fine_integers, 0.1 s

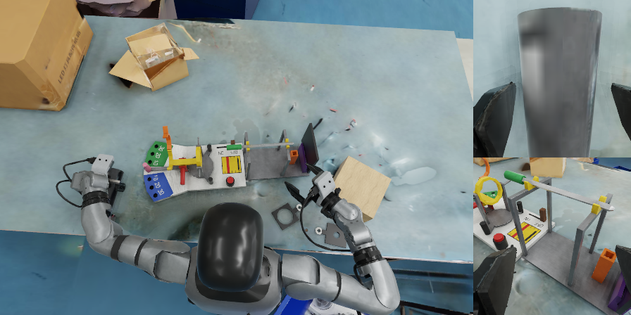R 268 -161 171, 68 68 -26, 71 -70 0, 79. L 234 420 28, 25 -2 -97, -8 -100 0, 76. Camera -30 9 983, 38 1 -92, 8 -100 2
26839,-16053,17076,-20139,-8394,-15419,7916,23404,41973,2781,31000,-1296,3921,7598

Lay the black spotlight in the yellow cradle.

26829,-16033,17074,-20136,-8382,-15417,7948,23882,42719,3479,31252,-1616,4339,3632
